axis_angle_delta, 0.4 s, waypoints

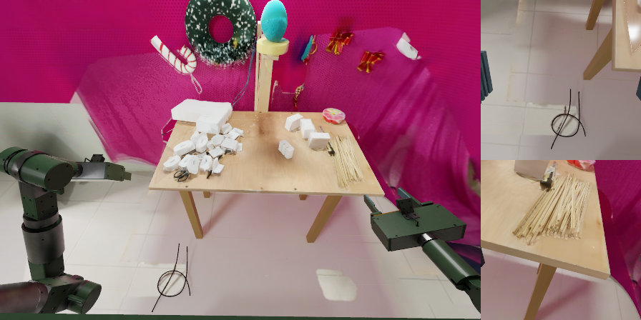R 480 -402 114, 95 -1 -32, 9 -96 28, 86. L 554 406 108, 56 0 -83, 1 -100 0, 86. Base. Head 0 46. Camera 142 2 608, 70 1 -72, 1 -100 0

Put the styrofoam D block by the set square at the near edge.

right position: 0.0 0.0 0.0; rotation: -0.74 0.19 -0.64 0.1
left position: 0.0 0.0 0.0; rotation: -0.64 -0.21 -0.73 0.1
base: 2.0 -0.2 0.0
